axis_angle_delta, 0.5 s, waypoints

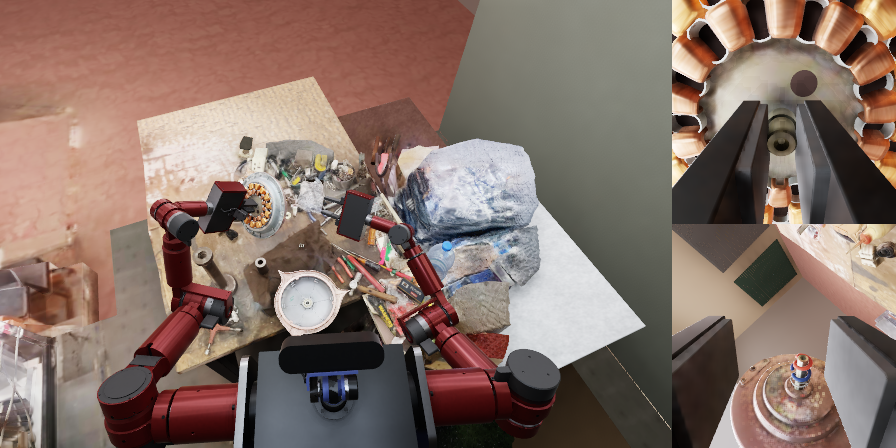R 618 -13 307, 50 86 -11, -62 26 -74, 38. L 562 221 406, 47 -60 -65, -39 51 -76, 11. Camera -87 0 1315, 53 -3 -85, -6 -100 0

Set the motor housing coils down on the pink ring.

right position: 0.1 0.0 -0.7; rotation: 0.83 0.56 -0.01 1.9; gripper: 3.8
left position: 0.1 -0.3 0.1; rotation: -0.88 0.48 0.06 0.1; gripper: 0.0
